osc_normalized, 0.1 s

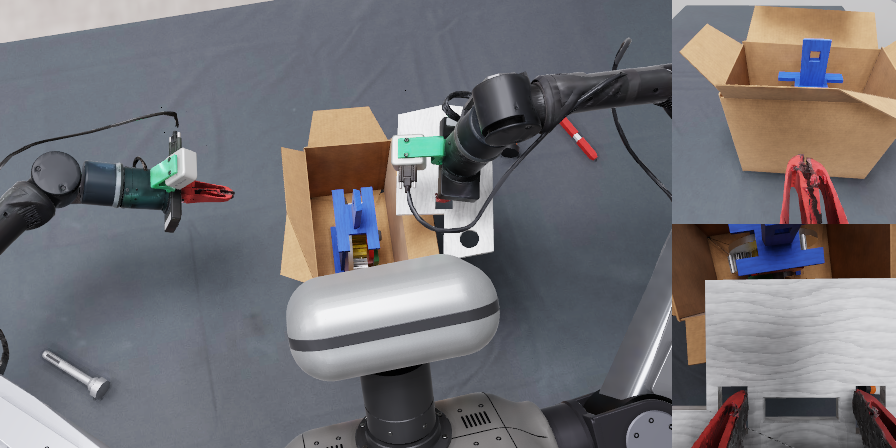R 379 -163 322, 14 16 -98, 96 -26 9, 54. L 450 141 256, -11 -92 -38, -99 11 1, 0. Camera -26 80 1287, 36 -8 -93, -22 -98 0

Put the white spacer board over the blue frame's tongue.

[0.039, 0.155, -0.028, -0.038, -0.006, 0.048, 0.73, 0.000, 0.000, 0.000, 0.000, 0.000, 0.000, 1.00]
